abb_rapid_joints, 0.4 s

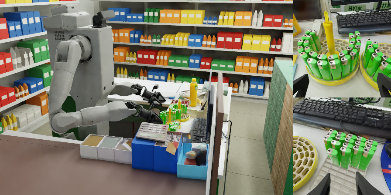R joints -4 -36 42 115 -41 -27 -27, 523 -54 105, 82 34 -46, 39 -92 0, 33. L joints -31 4 2 -126 4 26 -1, 445 238 119, 93 -1 -36, -2 -100 -2, 89. Camera 1004 -1660 877, -32 88 -34, 94 34 0
T_ROB_R: MoveAbsJ [-4.3,-35.9,41.9,114.5,-41.0,-26.7,-27.3], vmax, fine, tool0;
T_ROB_R: g_MoveTo 32.9;
T_ROB_L: MoveAbsJ [-31.4,4.4,1.6,-125.7,3.9,25.9,-0.7], vmax, fine, tool0;
T_ROB_L: g_MoveTo 88.9;

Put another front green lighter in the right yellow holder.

T_ROB_R: MoveAbsJ [-5.4,-34.8,42.3,112.0,-40.7,-26.2,-26.6], vmax, fine, tool0;
T_ROB_R: g_MoveTo 34.4;
